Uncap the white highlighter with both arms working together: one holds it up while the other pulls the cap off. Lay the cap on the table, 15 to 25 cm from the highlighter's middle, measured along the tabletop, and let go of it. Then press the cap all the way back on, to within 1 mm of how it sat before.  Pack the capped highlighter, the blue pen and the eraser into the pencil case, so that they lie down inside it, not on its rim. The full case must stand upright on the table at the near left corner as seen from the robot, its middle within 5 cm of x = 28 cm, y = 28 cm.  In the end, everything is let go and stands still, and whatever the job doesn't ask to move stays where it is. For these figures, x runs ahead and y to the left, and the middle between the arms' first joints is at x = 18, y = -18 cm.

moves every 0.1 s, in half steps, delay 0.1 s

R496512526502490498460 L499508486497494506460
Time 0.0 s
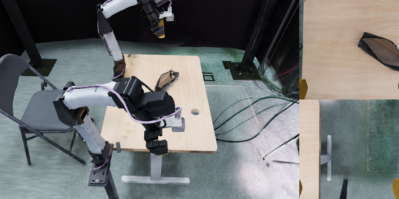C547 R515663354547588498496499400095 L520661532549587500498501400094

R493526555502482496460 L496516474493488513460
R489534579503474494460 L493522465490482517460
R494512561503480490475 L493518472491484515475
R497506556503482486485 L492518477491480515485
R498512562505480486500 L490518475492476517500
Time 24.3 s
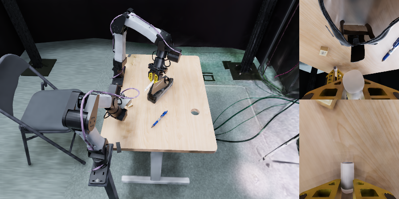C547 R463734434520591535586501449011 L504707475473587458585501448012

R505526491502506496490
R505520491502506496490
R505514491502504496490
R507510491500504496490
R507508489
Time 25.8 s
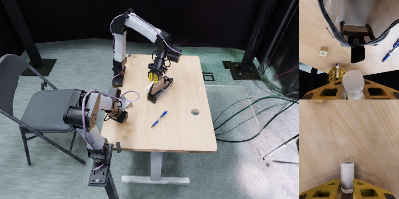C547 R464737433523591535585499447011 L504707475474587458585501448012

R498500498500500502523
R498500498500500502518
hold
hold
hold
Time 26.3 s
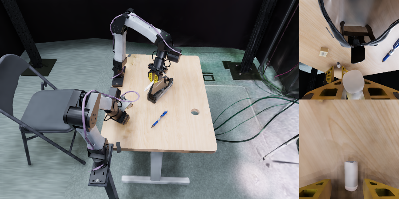C547 R464737433523591534585499447033 L504707475474587458585501448012

R493488493513500493500
R488478483525500486500
R486466479534500479500
R493454489542502474500
R497450494544504472500
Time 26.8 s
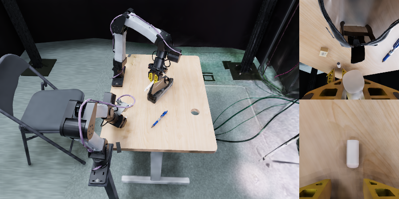C547 R461736428527586543586499449033 L504707475474587458585501448012

R499452492544506472500
R506462497532508479500
R512472503521510486500
R515480509511510491500
R511486509508506495500
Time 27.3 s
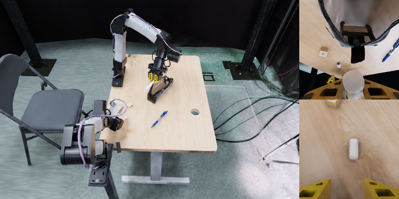C547 R459731426536573559586499449033 L504707475474587458585501448012

R507488507506504495500
R507490507506504495500
R505492506504502498500
R502494504
R500496502
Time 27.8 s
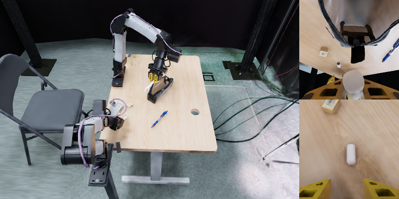C547 R460730426538571560585499447033 L504707475474587458585501448012

hold
hold
hold
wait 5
R514508517500502500500
R527514530
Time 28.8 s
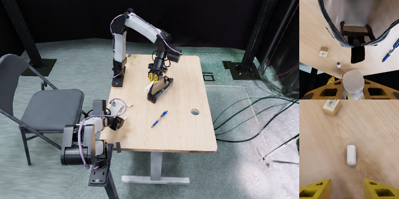C547 R460730427539570560585499447033 L504707475474587458585501448012

R532516539
R522510546506496501500
R508492545512494501500
R502492544514492501500
R499500534510494501500
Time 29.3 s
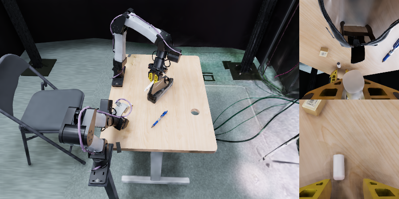C547 R466735430541572556582497443033 L504707475474587458585501448012

R500510524506494501500
R500510520506496501500
R500510518506496501500
R499514514504496502500
R499518512
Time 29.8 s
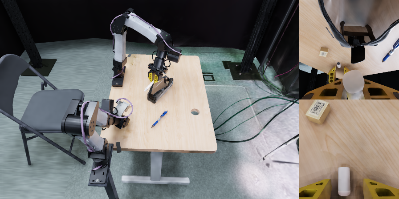C547 R467736433541570558583498444033 L504707475474587458585501448012

R499514506
R496510504
R494506501
R494510497
R493512495
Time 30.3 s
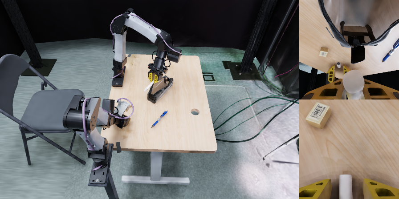C547 R467737435541569559583499444033 L504707475474587458585501448012

R493512495
R495510494
R496508496
R498506496
R498504496
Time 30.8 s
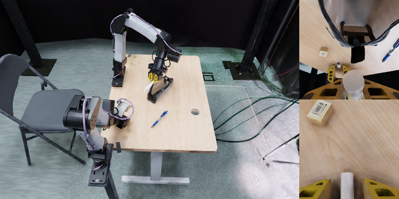C547 R467738435540570560584500445033 L504707475474587458585501448012

R498504496
R498504496
R498504496
R498504496
R500504496
R500504496
R500504496
R500504496
R500504496498500500467
R500504496498500500467
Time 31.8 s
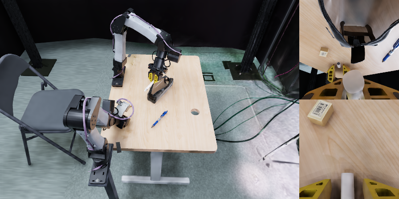C547 R467738435540569560584500445023 L504707475474587458585501448012

R500504496498500500488
R500504496498500500489
R500504496498500500489
R500504496498500500489
R504464498
R506422499
R531390511500498500490
R555374529506496497490
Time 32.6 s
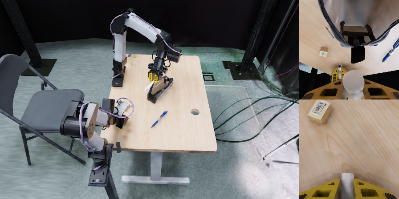C547 R467736433539571558584499445012 L504707475474587458585501448012

R569388530500494496490
R565400528498490496490
R562400538502486496490
R565398546506486495490
R547426548506488495490
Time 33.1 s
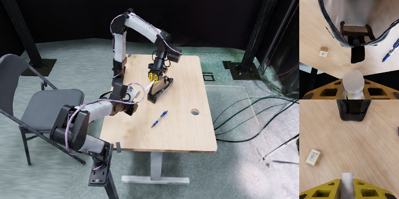C547 R482713438539571559583501444012 L504707475474587458585501448012

R528448544506488495490
R516466539505490493490
R515468537507494493490
R520460540511496491490
R522452542515498491490
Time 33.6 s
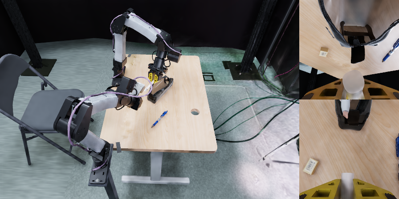C547 R486711442535574557585500447012 L504707475474587458585501448012

R524450542515498491490
R522450540517500490490
R521452536517500488490
R519452530517500488490
R519452530517500488490
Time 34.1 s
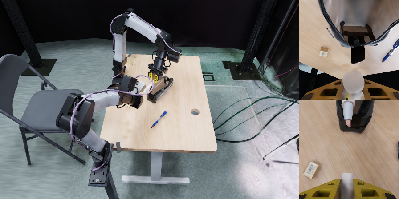C547 R486711444534575557585500448012 L504707475474587458585501448012

R519452530517500488490
R519452530517500488490
R517456529515500491490
R514466521511500493490
R507482511508500495490
R502496502
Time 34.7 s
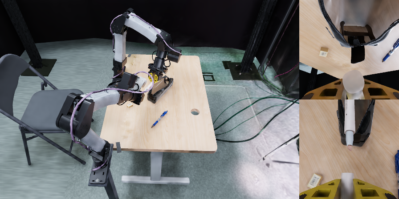C547 R489705448537569562586500448012 L504707475474587458585501448012

hold
R500506496
R498506496
R497506494
R498506496
R498506496
R498506496
R498506496
R498506496
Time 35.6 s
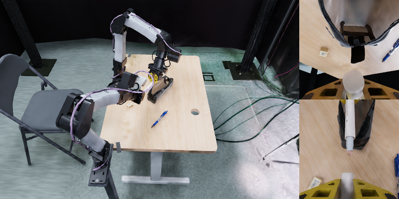C547 R489705448538568563586500448012 L504707475474587458585501448012

R500504496
hold
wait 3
L493502495
R500500500 L489504489
L487504485
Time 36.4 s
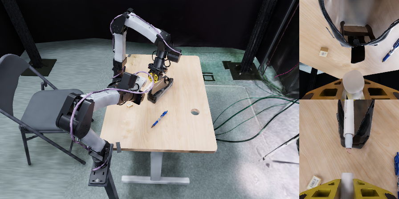C547 R489705448538568562586500448012 L504707475474587458585501448012

L488504481
L492502481
L497502484
L497502486
L495502486
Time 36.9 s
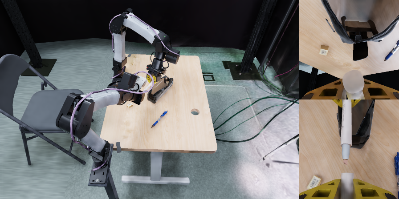C547 R489705448537569562586500448012 L502707473474587459585501447012

L495502484
L493502485
L490502483
L488502481
L488502479
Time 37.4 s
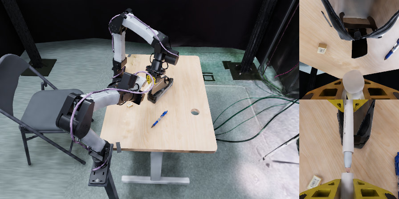C547 R489705448537569563586500448012 L501708470474587459585500448012

L486502477
L488502479
R505492506 L486498477496500502490
R507486509506500495490 L486496477494500505490
R507484511506500495490 L488496479494500505490
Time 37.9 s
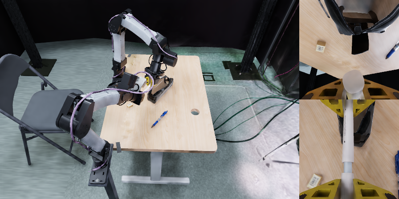C547 R488706448537569562586500448012 L500708468474588459585501448012

R507484511506500495490 L488496481492500505490
R507486511506500495490 L490496483492500505490
R507486511506500495490 L491496485492502503490
R507486511506500495490 L493496485492502503490
R507484511506500495490 L493496485492502503490
R507486511506500495490 L493496485492502505490
R507486509506500495490 L493496487494502505490
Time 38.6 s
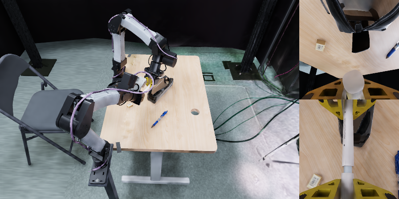C547 R489706448537569562586500448012 L499708467474588459586501448012

R507486509506500497490 L493496487494500505490
R507486509506500497490 L493496489494500505490
R505488510506500497490 L495496490494500503490
R505488510 L495496492494500503490
R505488510 L495496492
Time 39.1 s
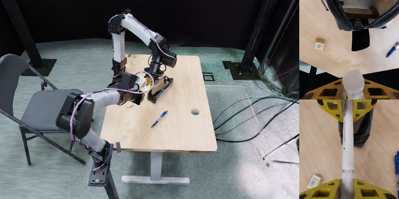C547 R489706448537569562586500448012 L499708466474587459586501448012

R505488510 L495496492
R503486510 L495496492
R505486508 L495494494
R505486508 L495494494
R503486508 L495494494
R503486508 L495494494
R503486508 L497496494
R503486508 L497496494
R512462523515500491490 L484486479487504509490
R522438538527500485490 L472476462477506514490
R529410552538500478490 L461464449468508519490
R538384565550502471490 L450454434460510526490
R536384565550502471490 L450454436460510526490
R536384563550502473490 L452456436460510526490
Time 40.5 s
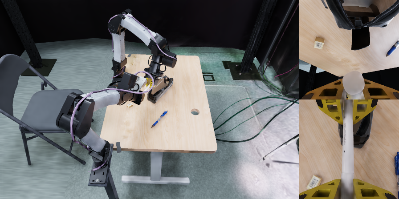C547 R489706448537569562586500448012 L499708466474587458586501448012

R538384563550502473490 L452456436460510526490
R538384563550502473490 L452456436460510526490
R536384563550500473490 L452456438460510526490
R529408552538500478490 L461466451470508519490
R524428542531500483490 L470474461475506516490
R519444534525500486490 L477480470481504512490
R519444534523500488490 L477480470481504512490
R515456527519500490490 L482484476487504509490
R510464523515500493490 L486488481489504507490
R508472517511500493490 L489490487492502505490
R507476513510500495490 L491492489494502505490
R505480512508500495490 L493494493496502502490
R503486508506500497490 L496496496
R501490506504500500490 L498498498500500500490
R500496502500500500490 L500500502
R498498500 L502500504502500500490
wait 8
R500498500500500500519
R500498500500500500519
R500500498500500500515
R490530479487500507500 L511510515511500493490
R483554467479500512500 L516512521515498491490
R483554467479500512500 L518514520515498491490
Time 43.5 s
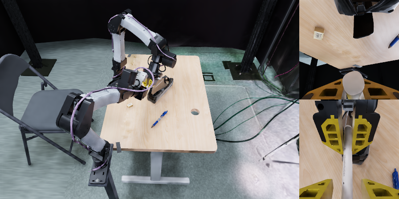C547 R491699452541560569586501448029 L497706464470583453585502448012

R467552443479500512500 L521512526513498491490
R455544422483500510500 L521508528511500493490
R445528407487500507500 L519506530508500495490
R464512435492502505500 L516506525508500495490
R492516436491512507500 L530508539512502495490
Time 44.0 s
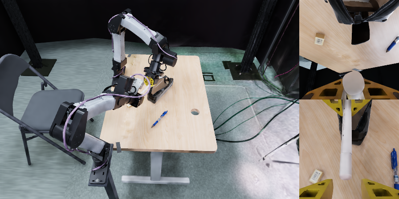C547 R486703442539565565586500448029 L499706466473585456585500448012

R515526428489524509500 L543508552515504493490
R524532413487530509500 L554510563517504492490
R531526405489536509500 L553512571519506492490
R534522407491538509500 L549514572519508492490
R532526411489536511500 L547512570519508492490
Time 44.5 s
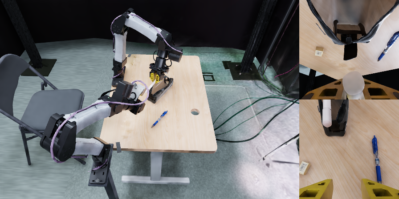C547 R490702430548565559578500437029 L508705474476588460585499448012

R532526409489536511500 L547512572519508492490
R532526409489536511500 L547512574522510494490
R528526413491534511500 L547512572520510494490
R528526413491534513500 L547512574522510494490
R528526411493534513500 L547512576522508494490
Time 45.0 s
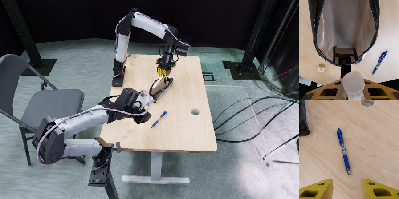C547 R498702415558566547562500422029 L518705485481592466584498446012

R524524417493532513500 L545512572522508496490
R519522420495530513500 L527512554518508498490
R515522422495528513500 L509514535514506501490
R513520426495526511500 L496512522510506503490
R503518449497516510500 L496512516508502503490
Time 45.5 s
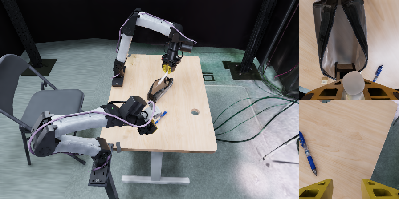C547 R507703396567569527537500407029 L526705494484595473582498443012

R500518462497510510500 L497512516508502503490
R499518466497510510500 L499512514508500503490
R501518464497510510500 L499510512506500503490
R497518470499508510500 L499508510
R498516476499506510500 L499504506
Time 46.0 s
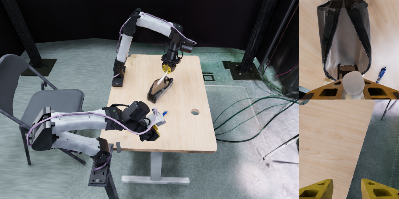C547 R510704387570569519527499404029 L525706495482595475582500442012

R494516482499504510500
R495516484499504510500
R497514484499504510500
R497514484499504510500
R497512486499504508500
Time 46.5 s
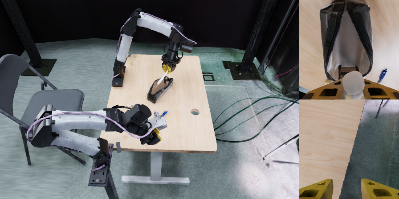C547 R512704383570570515522499402029 L525707496482595476582501443012

R493510493501502508500
R494508499501500508500
R492508501501498506500
R492508501501498506500
R492508501501498506500
R492508501501500506500
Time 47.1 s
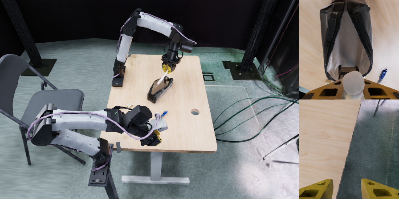C547 R512705382570571514520499402029 L525707496482595476582501443012

R492508501501500506500
R494506501
R496504500
hold
hold
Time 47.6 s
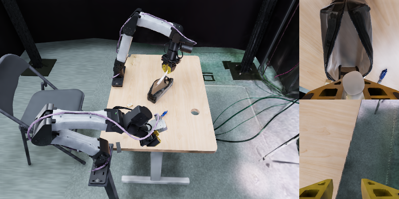C547 R511706382568572514520500402029 L525707496482595476582501443012

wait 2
R502496502
R502496502
R502496500
R502496500
R502496500
R502496500 L498514498509504493490
R502496498 L494528499517508486490
R502496500 L494538499524512478490
L503530494527514469490
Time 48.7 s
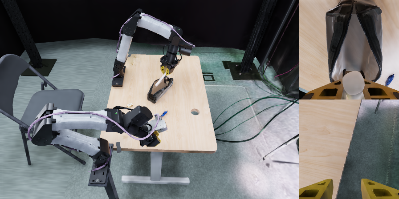C547 R511706382567573514520500402029 L522711496479596481580506441012

L508524483527508461490
L512520479527502461490
L512518477523498464490
L523506486515496470490
L523504490510494473490
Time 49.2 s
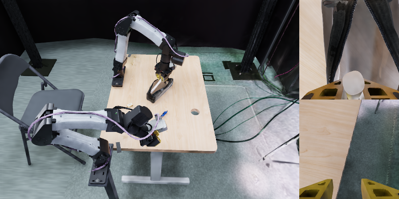C547 R511706382567572514520500402029 L517719493490599499575507434012

L521502492508494477490
L515504491506494479490
L515502485506496479490
L515500487504496480490
L513498487504496482490
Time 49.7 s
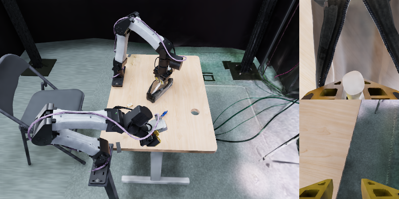C547 R511706382567572514520500402029 L517722491496600505576506436012

L513498489504496482490
L513496491503498484490
L515492493501498486490
L518488494499498486490
L518488494499498486490
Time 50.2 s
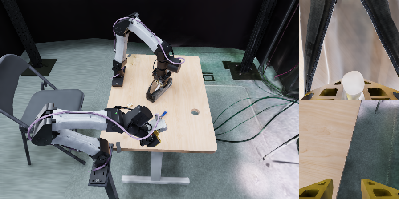C547 R511706382567572514520500402029 L516724490499600508577506436012

L516488495499498488490
L516488497499498488490
L514488497499498490490
L508492497499500494490
L504496498
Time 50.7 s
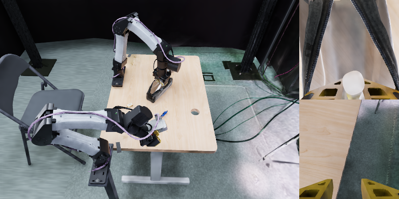C547 R511706382567572514520500402029 L518723490503600507578503437012

hold
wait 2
L500498500500500500514
L500498500500500500510
L500498500500500500507
hold
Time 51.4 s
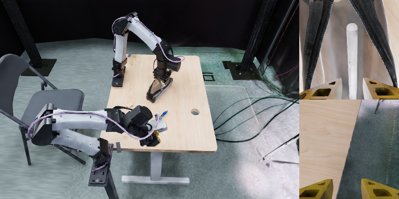C547 R511706382567572514520500402029 L518723490505600507578501437021

hold
hold
L498474498
L498448496
L497424494
